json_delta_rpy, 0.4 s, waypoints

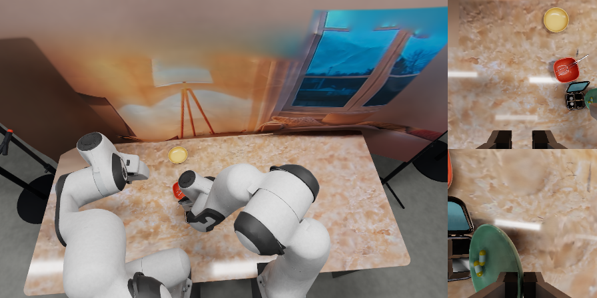R 293 43 104, 0 -24 -97, 12 -97 23, 5. L 322 341 325, 1 -2 -100, 2 -100 2, 16. Camera -99 -12 1235, 51 -1 -86, -5 -100 -2

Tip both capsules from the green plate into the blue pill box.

{"right": {"position": {"x": -0.3, "y": 11.3, "z": 6.8}, "rotation": {"roll": -7.7, "pitch": -1.1, "yaw": -0.3}, "grip": 0.00}, "left": {"position": {"x": -0.3, "y": -0.5, "z": -0.6}, "rotation": {"roll": 0.0, "pitch": 0.0, "yaw": 0.1}, "grip": 0.23}}
